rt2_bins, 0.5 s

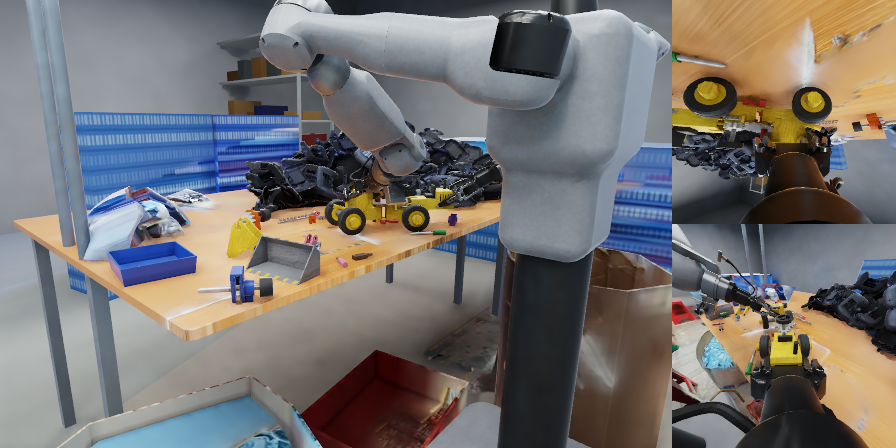R 381 -234 67, 61 62 -50, 71 -70 0, 56. L 525 -63 84, 76 -41 -49, 47 88 -2, 78. Camera -249 853 295, 67 -71 -23, -73 -68 0

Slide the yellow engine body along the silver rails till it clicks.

0 128 128 130 128 130 128 210 128 128 128 128 128 128 149
